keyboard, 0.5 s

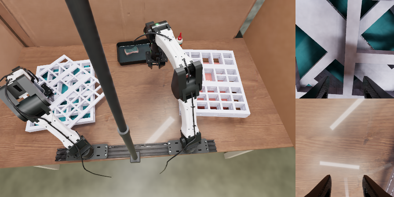R 36 690 554, -1 100 6, 100 0 8, 38. L -553 809 415, -4 100 4, 60 -1 80, 40. Camera 873, -1 88 47, 100 1 0

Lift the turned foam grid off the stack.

R> a10 L> s1
